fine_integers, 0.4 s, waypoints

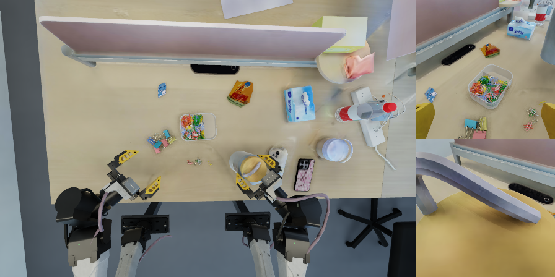R 315 -166 225, 70 61 -37, 64 -77 -6, 84. L 323 153 237, 59 -73 -34, -78 -62 -2, 94. Camera 459 1 762, -10 -6 -99, 1 -100 6
31547,-16559,22467,-21738,-7322,-14389,8352,32333,15269,23746,20026,-9891,14264,9400

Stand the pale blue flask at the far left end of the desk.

34198,-6101,24701,-18404,-10916,-13189,6784,32620,11335,21719,16293,-10855,13879,9400
